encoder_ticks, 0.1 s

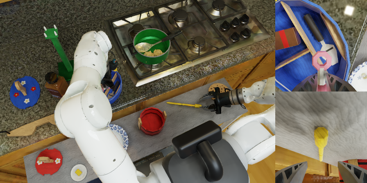R joints 78 -22 -144 -105 -116 39 -27, 271 -317 -55, 42 65 -63, -84 54 0, 40. L joints -41 -82 64 -70 -79 34 -63, 503 129 88, 1 0 -100, -97 -25 -1, 10. Camera 1 194 977, 42 -20 -89, -43 -90 0
2933,1795,407,859,723,2488,1739,40,1586,1118,2776,1255,1154,2440,1331,10

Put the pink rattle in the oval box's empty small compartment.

2933,1795,407,859,723,2488,1739,41,1616,1134,2800,1307,1144,2466,1324,0
